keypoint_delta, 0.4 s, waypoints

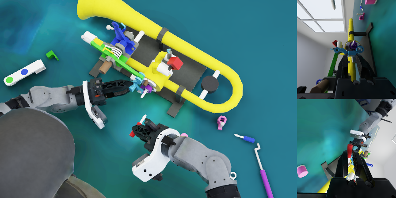R -24 831 243, -64 61 47, -55 -79 28, 10. L -47 870 364, 98 -3 20, 3 100 -3, 17. Camera 949, 0 93 36, 100 0 0

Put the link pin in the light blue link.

R476501549480468515495481508 L500500500499483500501517500
